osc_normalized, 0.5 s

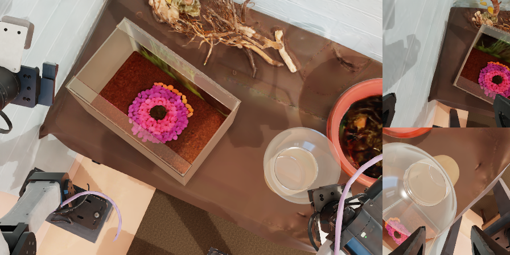R 199 -272 251, 25 13 -96, -79 -55 -28, 40. L 196 296 394, 61 15 -78, 20 -98 -4, 90. Camera 62 -66 1156, 19 8 -98, 40 -91 0

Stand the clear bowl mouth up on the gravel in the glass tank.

[-0.047, 0.019, -0.077, 0.140, 0.037, -0.175, 0.12, -0.002, 0.002, 0.000, 0.000, 0.001, 0.007, -1.00]
